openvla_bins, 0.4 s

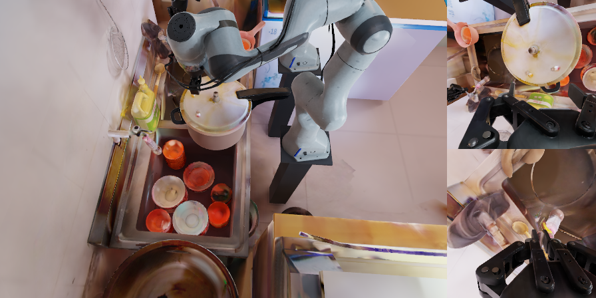R -230 -605 1435, -19 59 78, 77 59 -25, 13. L -82 -249 1000, 5 9 99, -13 99 -9, 87. Camera 1211, 1 -46 -89

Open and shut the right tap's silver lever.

125 127 129 129 119 113 0 128 128 128 128 128 128 254
